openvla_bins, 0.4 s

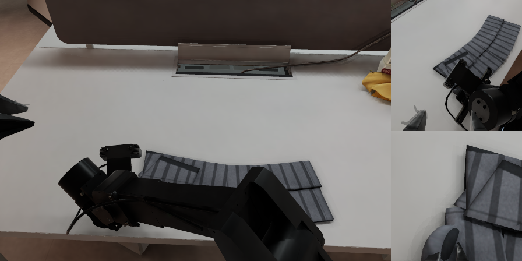R -136 126 710, 3 -2 100, 100 -2 -3, 13. L -255 -22 479, 70 7 71, 55 58 -61, 36. Camera 608, 0 -71 -70

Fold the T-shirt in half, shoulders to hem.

127 128 131 126 130 128 0 128 128 128 128 128 128 107
